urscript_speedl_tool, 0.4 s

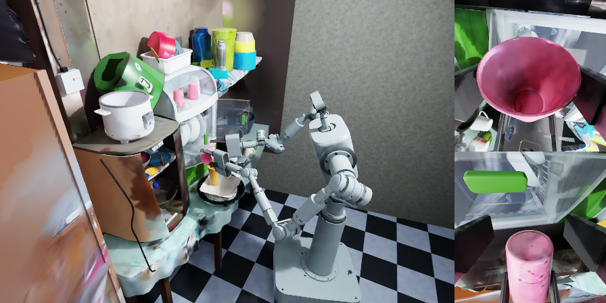R -89 894 1502, -98 15 9, 15 99 -3, 86. L -121 894 1393, -70 13 70, -16 -99 3, 76. Base. Camera 1238, 0 52 85, 100 0 0

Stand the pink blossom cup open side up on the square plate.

speedl(in_tool([0.007, 0.000, -0.001, 0.00, 0.01, 0.00]), a=5) # right
rq_move(21) # right
speedl(in_tool([-0.002, 0.001, 0.000, 0.00, 0.00, -0.01]), a=5) # left
rq_move(45) # left
set_base([0.000, 0.000, 0.000])
